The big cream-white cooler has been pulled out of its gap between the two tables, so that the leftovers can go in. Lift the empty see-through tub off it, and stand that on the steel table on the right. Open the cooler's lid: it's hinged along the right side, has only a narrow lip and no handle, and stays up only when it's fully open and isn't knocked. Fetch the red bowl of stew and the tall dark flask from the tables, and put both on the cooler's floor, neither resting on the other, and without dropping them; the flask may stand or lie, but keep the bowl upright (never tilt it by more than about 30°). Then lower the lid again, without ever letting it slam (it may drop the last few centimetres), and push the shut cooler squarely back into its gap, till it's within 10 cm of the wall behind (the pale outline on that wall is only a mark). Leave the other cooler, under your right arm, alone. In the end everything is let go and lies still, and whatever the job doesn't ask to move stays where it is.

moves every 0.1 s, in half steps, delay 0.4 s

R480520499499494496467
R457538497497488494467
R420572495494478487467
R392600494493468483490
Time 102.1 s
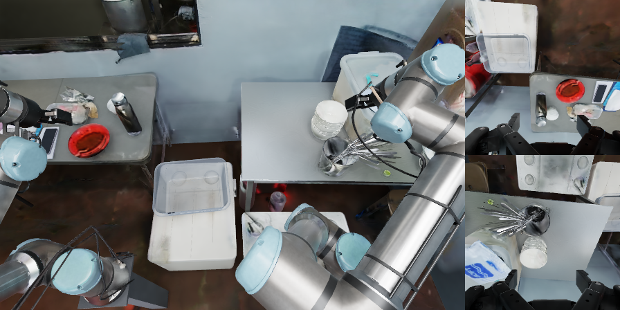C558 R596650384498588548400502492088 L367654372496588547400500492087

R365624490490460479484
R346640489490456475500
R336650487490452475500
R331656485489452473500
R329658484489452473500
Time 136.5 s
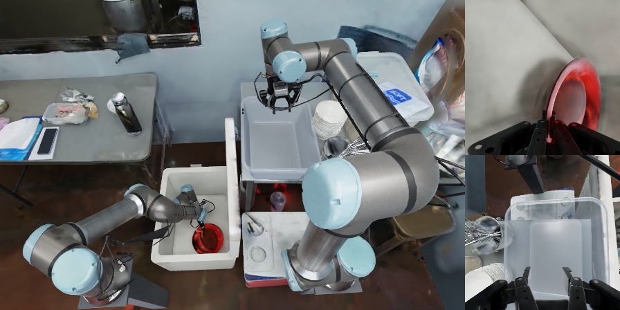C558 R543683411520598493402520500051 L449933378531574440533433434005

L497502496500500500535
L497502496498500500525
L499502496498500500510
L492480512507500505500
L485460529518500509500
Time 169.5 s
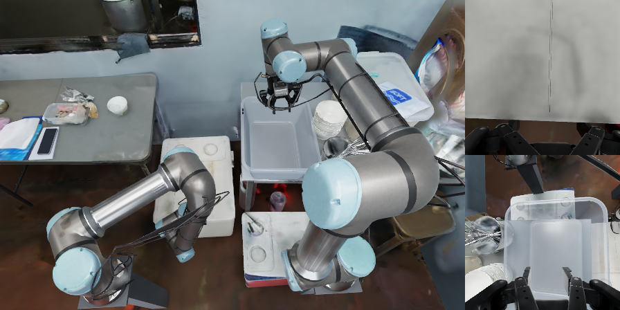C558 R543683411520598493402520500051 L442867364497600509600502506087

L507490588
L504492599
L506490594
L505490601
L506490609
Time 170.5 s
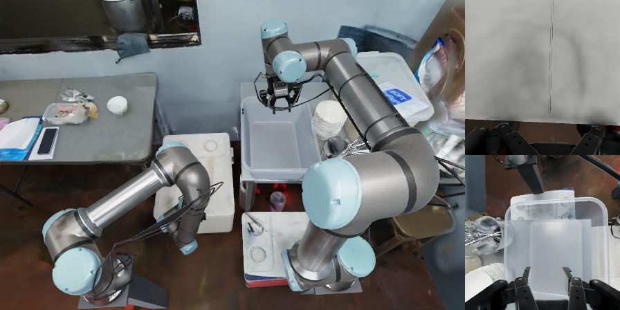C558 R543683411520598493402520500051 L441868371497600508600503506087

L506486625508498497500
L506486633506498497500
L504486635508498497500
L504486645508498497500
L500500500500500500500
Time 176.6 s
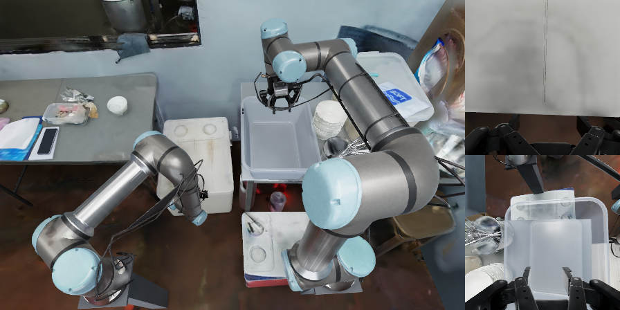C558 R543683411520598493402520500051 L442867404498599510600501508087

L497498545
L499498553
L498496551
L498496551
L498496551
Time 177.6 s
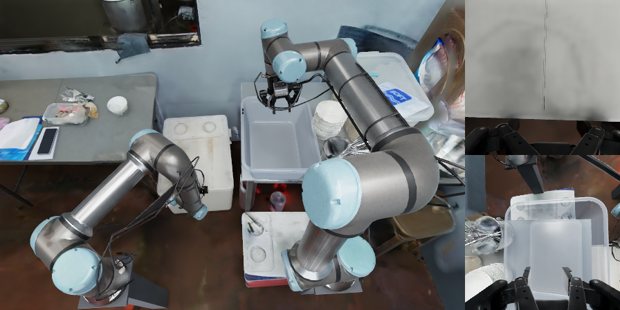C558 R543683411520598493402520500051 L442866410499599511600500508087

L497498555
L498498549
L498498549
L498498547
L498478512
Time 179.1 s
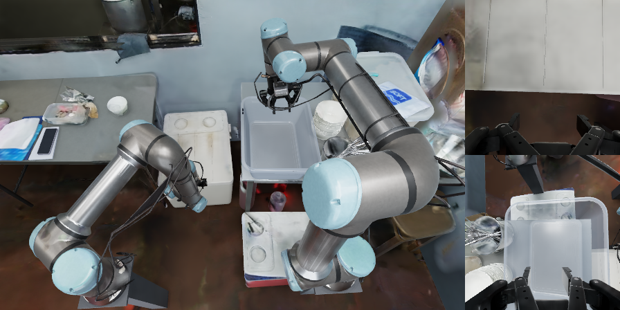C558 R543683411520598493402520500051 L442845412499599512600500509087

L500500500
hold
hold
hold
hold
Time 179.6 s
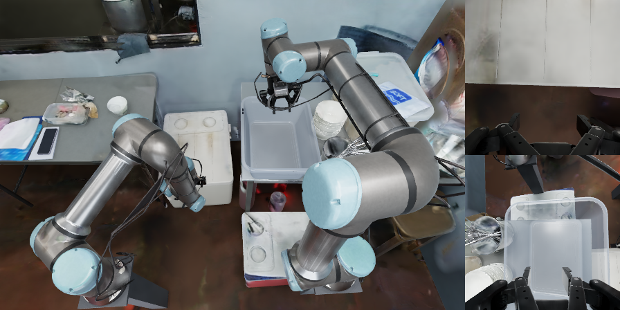C558 R543683411520598493402520500051 L442838411499599512600500509087

hold
hold
hold
hold
hold
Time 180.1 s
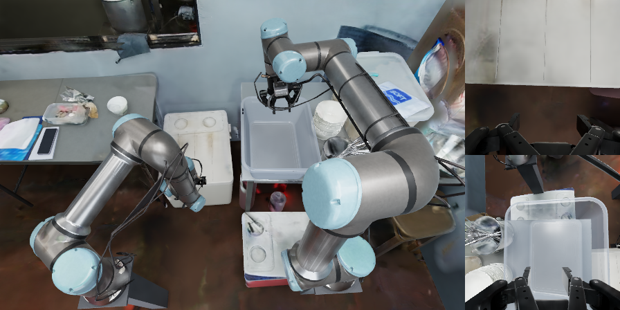C558 R543683411520598493402520500051 L442838410499599512600500509087

hold
hold
hold
hold
hold
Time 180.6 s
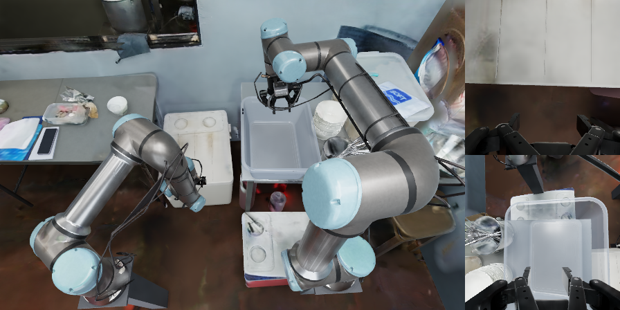C558 R543683411520598493402520500051 L442839410499599512600500509087

hold
hold
hold
hold
hold
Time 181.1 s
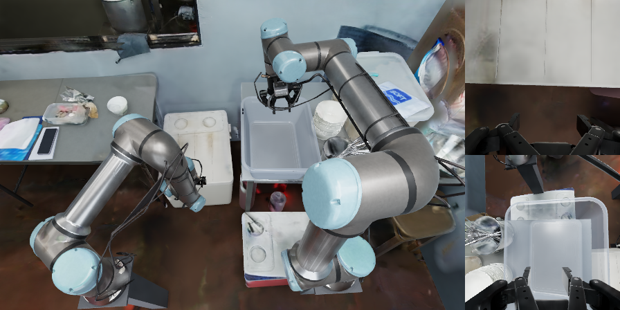C558 R543683411520598493402520500051 L442839410499599512600500509087

done
